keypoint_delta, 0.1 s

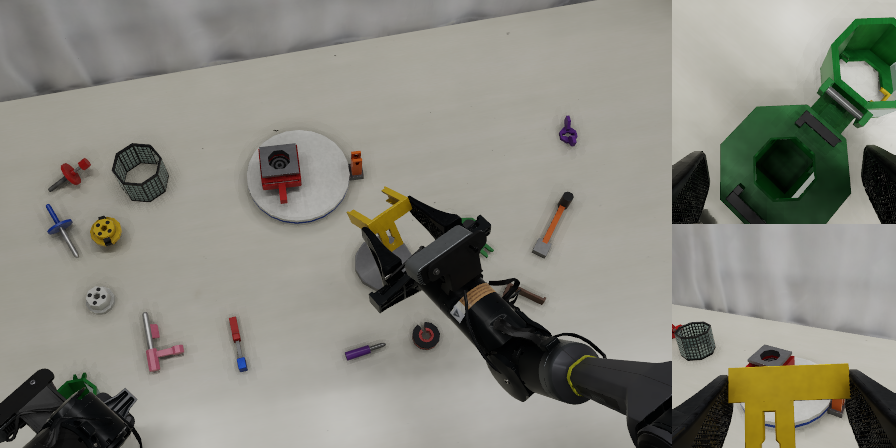R 68 802 371, -59 17 79, 80 0 59, 60. L -310 912 120, -36 93 1, 58 21 79, 84. Camera 986, 0 91 42, 100 0 0

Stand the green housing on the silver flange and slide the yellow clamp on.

R500500500533500524467500476 L499503499503501503498499496
